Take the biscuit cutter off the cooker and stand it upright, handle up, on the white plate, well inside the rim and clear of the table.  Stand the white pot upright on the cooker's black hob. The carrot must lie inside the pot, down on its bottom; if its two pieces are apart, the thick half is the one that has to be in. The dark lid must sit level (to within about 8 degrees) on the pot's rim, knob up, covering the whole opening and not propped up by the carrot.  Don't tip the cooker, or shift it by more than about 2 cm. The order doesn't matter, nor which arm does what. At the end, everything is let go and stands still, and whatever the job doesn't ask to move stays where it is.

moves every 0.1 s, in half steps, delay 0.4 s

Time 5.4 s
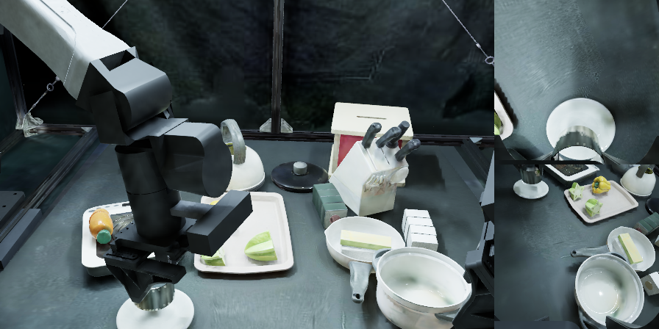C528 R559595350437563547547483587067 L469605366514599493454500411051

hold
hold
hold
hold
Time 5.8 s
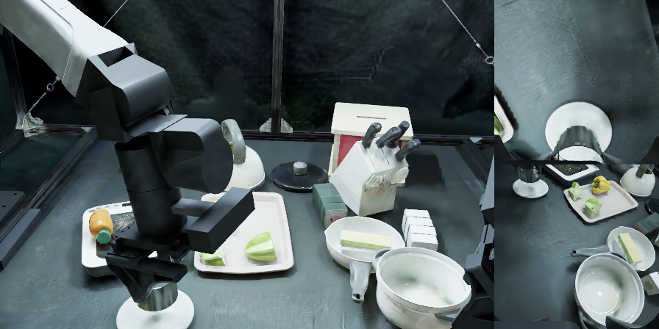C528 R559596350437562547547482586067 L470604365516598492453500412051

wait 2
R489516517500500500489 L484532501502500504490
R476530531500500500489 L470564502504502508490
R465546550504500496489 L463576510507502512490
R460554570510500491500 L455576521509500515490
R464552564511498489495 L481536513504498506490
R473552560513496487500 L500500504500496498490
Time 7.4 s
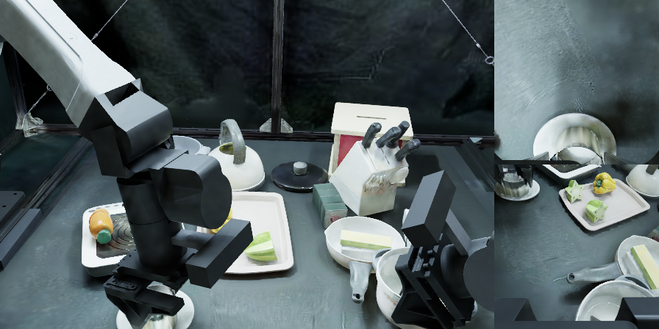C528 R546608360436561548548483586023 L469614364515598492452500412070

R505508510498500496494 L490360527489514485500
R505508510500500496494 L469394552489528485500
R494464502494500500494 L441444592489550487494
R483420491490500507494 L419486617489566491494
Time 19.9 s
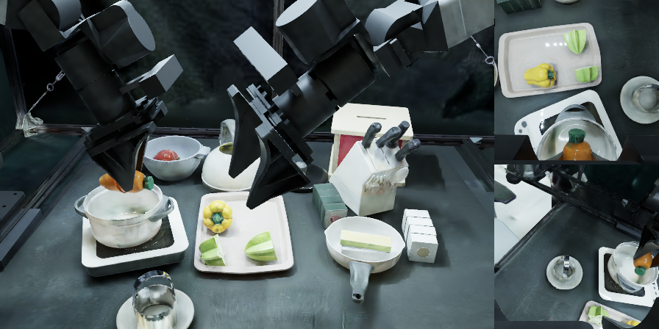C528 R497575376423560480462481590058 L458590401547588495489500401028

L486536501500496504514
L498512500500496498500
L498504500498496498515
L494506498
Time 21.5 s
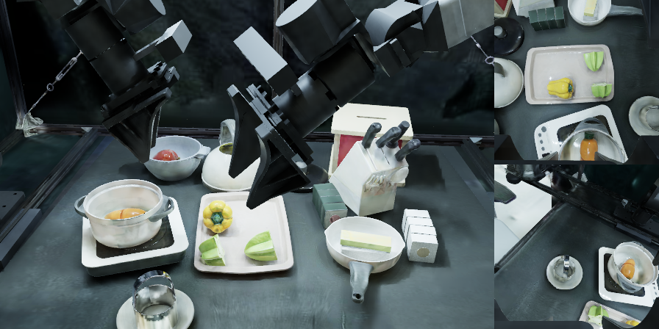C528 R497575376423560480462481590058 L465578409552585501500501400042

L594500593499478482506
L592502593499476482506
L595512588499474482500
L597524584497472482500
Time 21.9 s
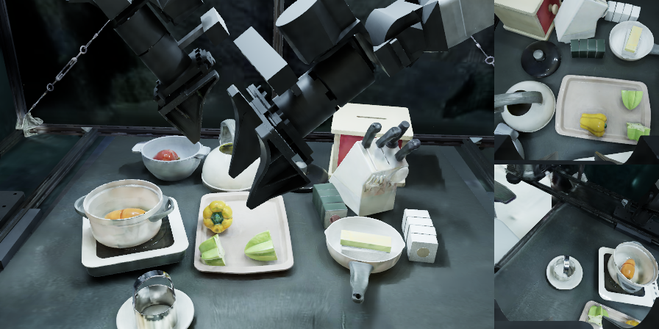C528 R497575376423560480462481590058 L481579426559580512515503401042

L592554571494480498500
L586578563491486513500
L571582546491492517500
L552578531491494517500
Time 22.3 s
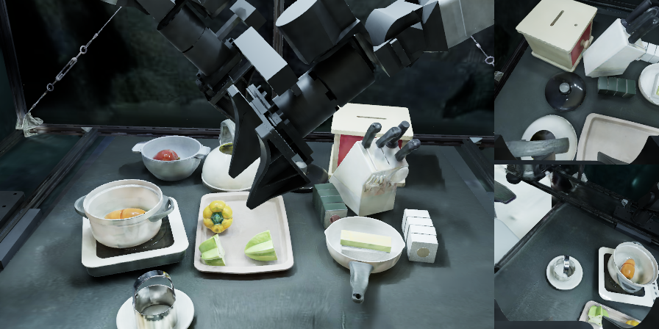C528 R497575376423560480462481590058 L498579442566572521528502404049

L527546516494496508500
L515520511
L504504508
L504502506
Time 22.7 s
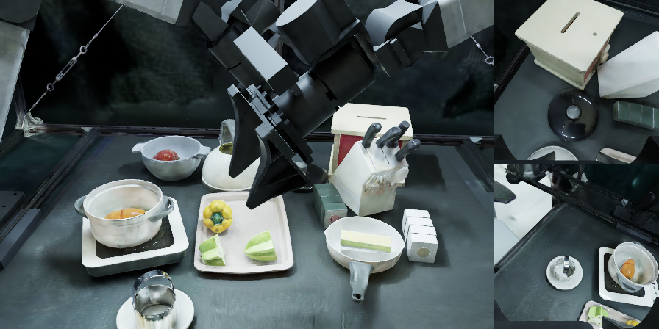C528 R497575376423560480462481590058 L513590451561576522533501406049

L502506506
L500508506
L500508506
L500508504
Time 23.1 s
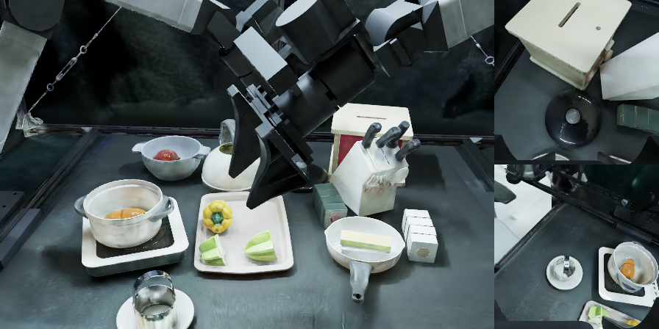C528 R497575376423560480462481590058 L515593452559578521533501406049

L502506502
hold
hold
hold
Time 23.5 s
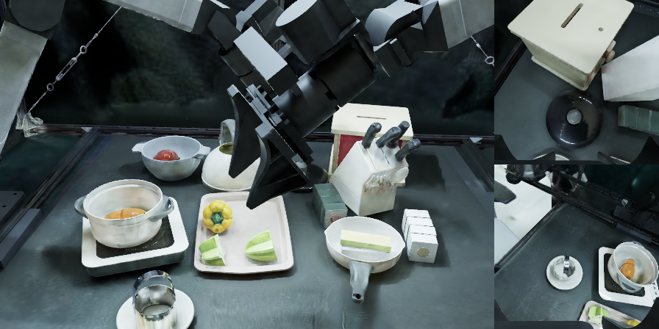C528 R497575376423560480462481590058 L515594452559578522534500406049

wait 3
L512520505498500502500
L525542513
L533568516498498506500
L531586518497498510500
L533580516496500506500
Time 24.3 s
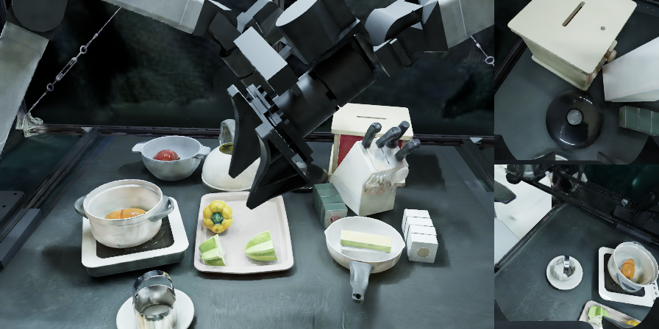C528 R497575376423560480462481590058 L516594453559578522535500406049

L533566516
L529544514
L525530511
L512516505500500500484
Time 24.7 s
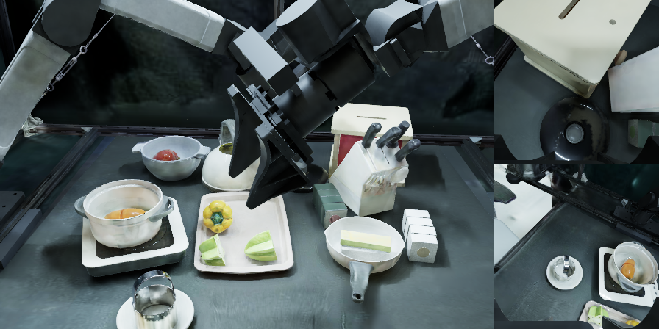C528 R497575376423560480462481590058 L522605455556580521535500406049

L502508502500500500484
L496508498500500502481
L496510498498500502490
L494510498498500504474
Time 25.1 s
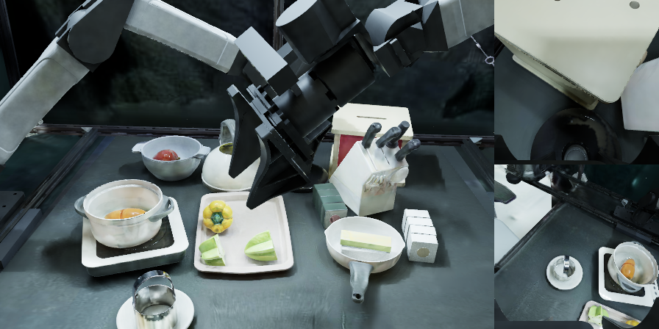C528 R497575376423560480462481590058 L526613458556580521535500406043

L494510496498500504476
L506450502502500498478
L518392505503500490478
L512354499505500488478
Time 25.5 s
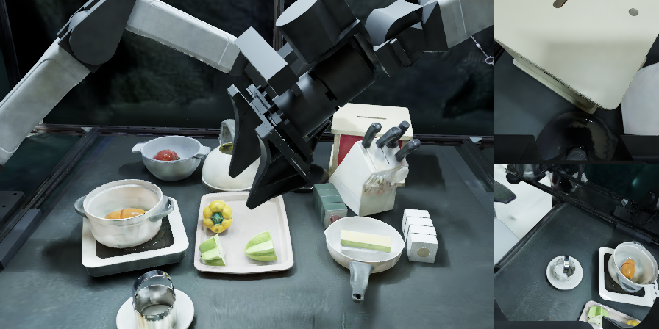C528 R497575376423560480462481590058 L527613458557579521535500406023

L498336492505500488490
L477328481504500492490
L477310477505500488490
L462316464507504484490
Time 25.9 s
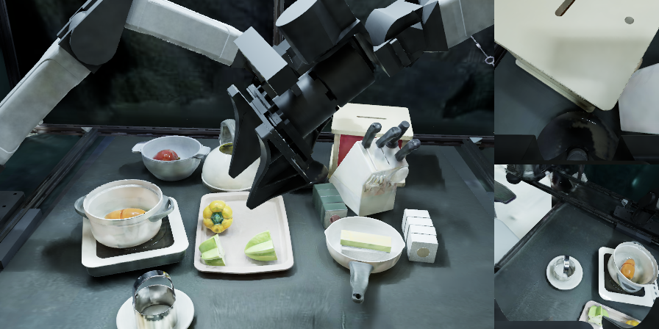C528 R497575376423560480462481590058 L527608458555581521535500406022

L443334449507510484490
L411388423505518490490
L388446402502524498490
L380490395500528504490
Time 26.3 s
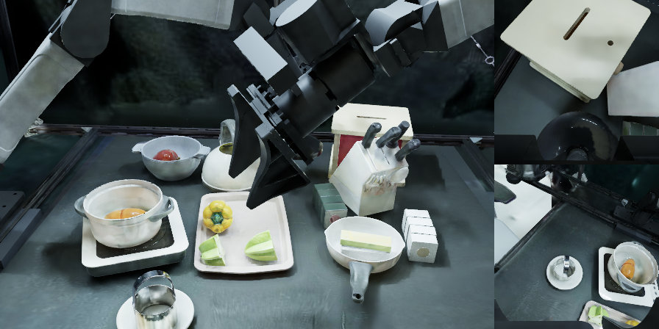C528 R497575376423560480462481590058 L523594456551584519536500407022

L377504393498530504490
L380494395500532504490
L380482397500532504490
L384474399501532512490
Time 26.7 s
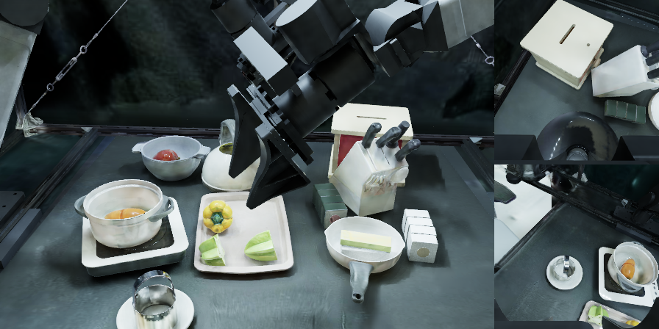C528 R497575376423560480462481590058 L511575449557580520532500405022

L378482399499532522490
L380490401500532528490
L380496405500530530490
L380502409502528528490
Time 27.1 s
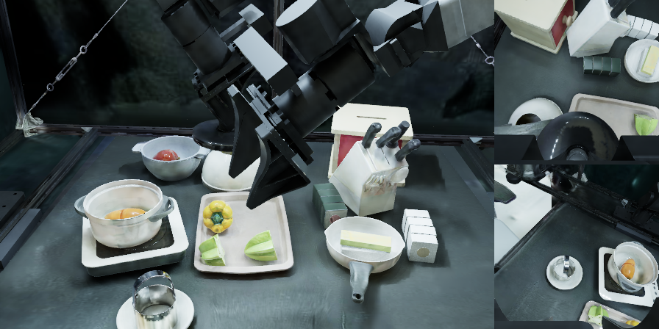C528 R497575376423560480462481590058 L490578431553584510518500402022

L381508413502526528490
L396518430501516518490
L415526445502506506490
L444518471
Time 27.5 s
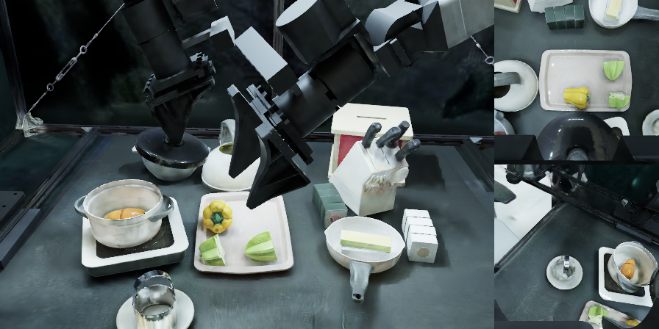C528 R497575376423560480462481590058 L471577414537593500502499400022

L467506488
L484500501
L484500501
L484500501
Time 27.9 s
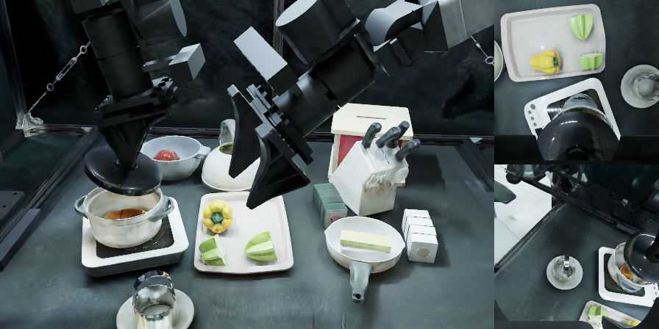C528 R497575376423560480462481590058 L457580403526596496491499400022

L484498499
L488498499
L494498498
L496502500
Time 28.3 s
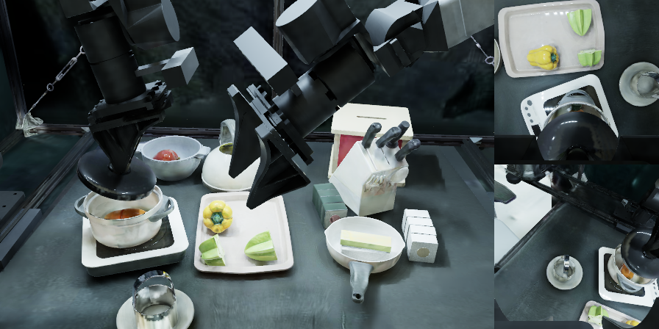C528 R497575376423560480462481590058 L455581402526596497493499400022

hold
hold
hold
hold
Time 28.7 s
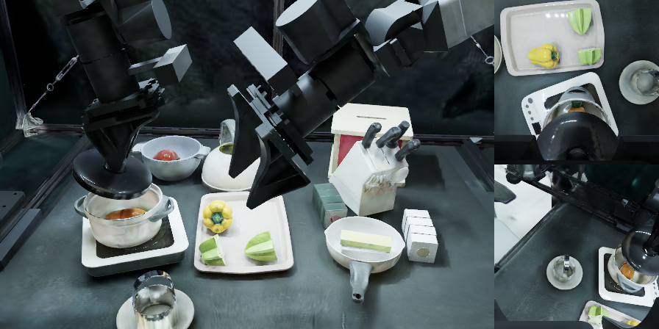C528 R497575376423560480462481590058 L453580402528596498493500400022

L504514502
L506528502
L502538502
L498538502
L500532502
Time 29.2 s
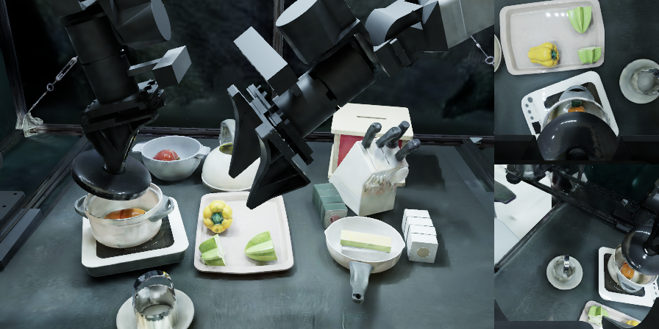C528 R497575376423560480462481590058 L453581402528596498493500400022

L504524502
L510518501498502502490
L512514501498502500490
L510516501498502498490
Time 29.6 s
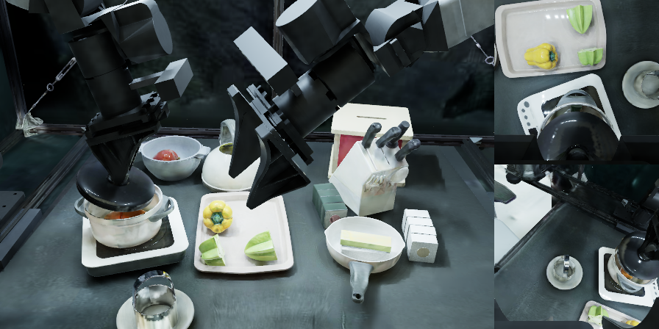C528 R497575376423560480462481590058 L454585402529596498493500400022

L506516500500502494490
L502516500499502488490
L500510502497502482490
L496508502497502482490
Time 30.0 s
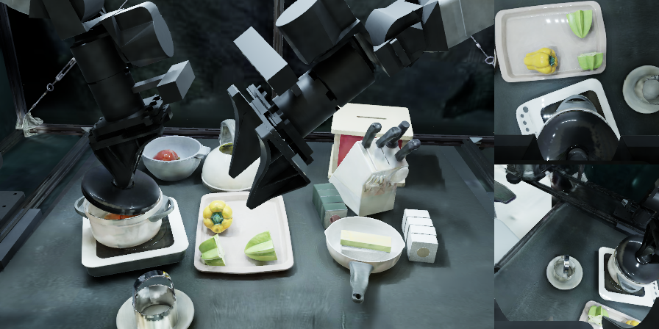C528 R497575376423560480462481590058 L456587402532595498493500400022

L496508502497502482490
L496508500499502480490
L496508500499502480490
L494512500499502480490
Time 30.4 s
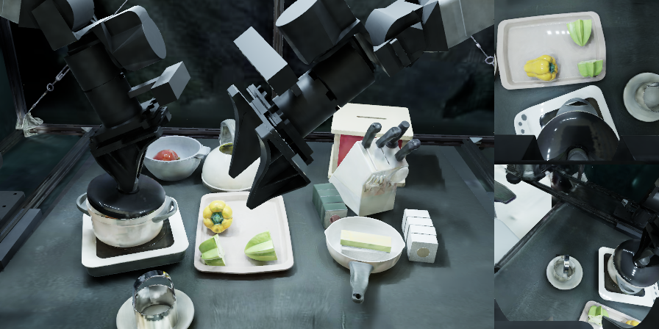C528 R497575376423560480462481590058 L457589401541591497493500400022

L494514502497502480490
L494512502499502488490
L496506502
L500504502500502502514
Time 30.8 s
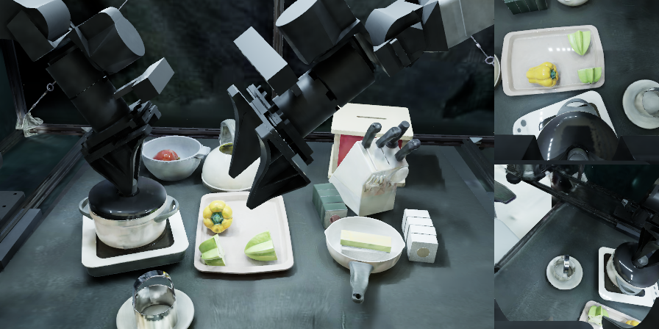C528 R497575376423560480462481590058 L457590401551586496493500400022

L500504502
L500504500500502502522
L500504500500502502506
L508460500500502496508
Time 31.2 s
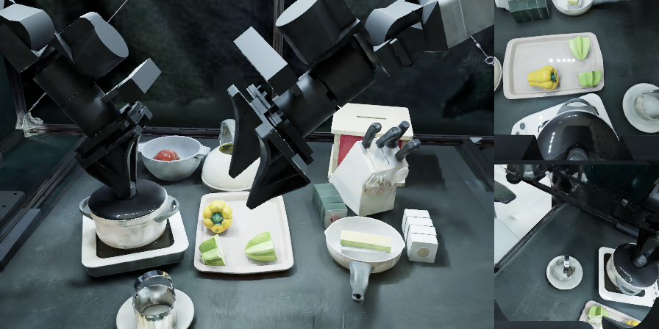C528 R497575376423560480462481590058 L456591402559580496493500400022

L516418499499502488500
L506386500499502486508
L494370500499500484506
L466386502497500490507
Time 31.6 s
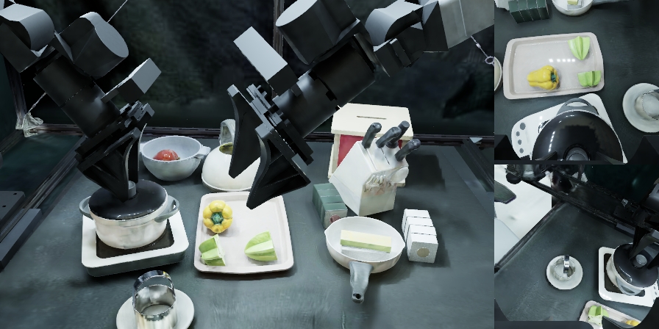C528 R497575376423560480462481590058 L456591402559581496492500400045

L452402505498500492500
L454428503498500496500
L462446502500500500500
L482466501
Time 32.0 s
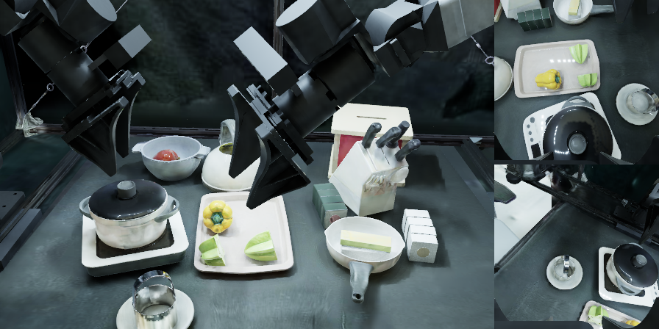C528 R497575376423560480462481590058 L452578402559581496492500400054

L496476500
L504478500498500494500
L504478500498500494500
L504478500500500494500
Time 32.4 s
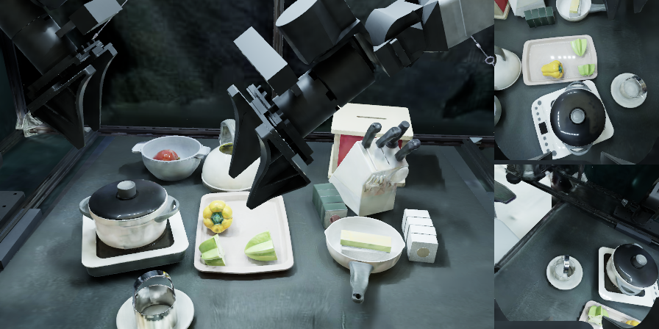C528 R497575376423560480462481590058 L444570403557582496492500400057

L504478500500500494500
L504482500
L502490500
hold
hold
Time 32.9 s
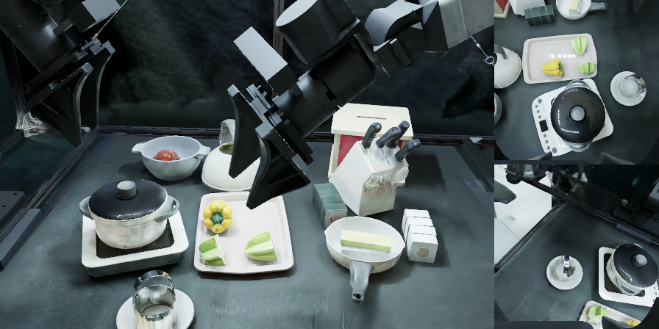C528 R497575376423560480462481590058 L443569403557582496492500400057

hold
hold
hold
hold
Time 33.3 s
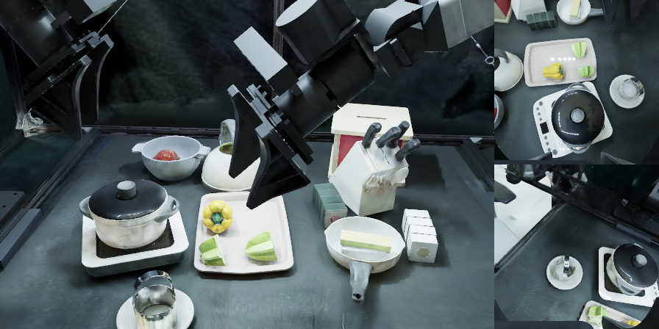C528 R497575376423560480462481590058 L443567403558581496492500400057

hold
hold
hold
hold
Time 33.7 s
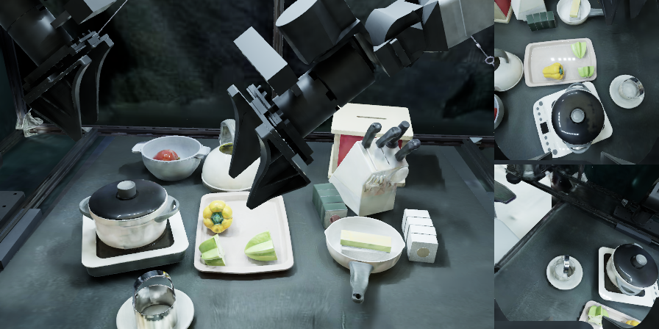C528 R497575376423560480462481590058 L443567403558581496492500400057

hold
hold
hold
hold
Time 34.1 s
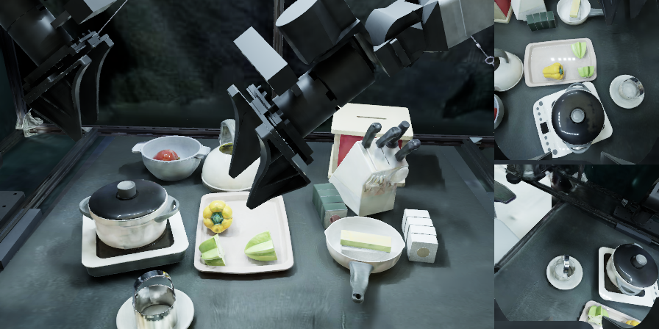C528 R497575376423560480462481590058 L443567403558581496492500400057

done
